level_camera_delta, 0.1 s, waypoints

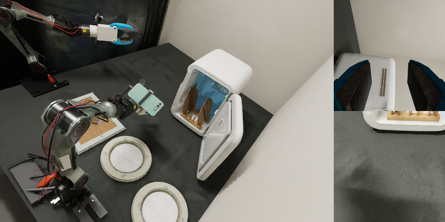R 104 721 735, 43 59 68, 83 4 -56, 23. L -60 541 1083, 95 -2 30, -6 -99 11, 49. Camera 863, 19 69 70, 96 -27 0

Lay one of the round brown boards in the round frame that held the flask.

R540500500507499484505 L500501500501500500501
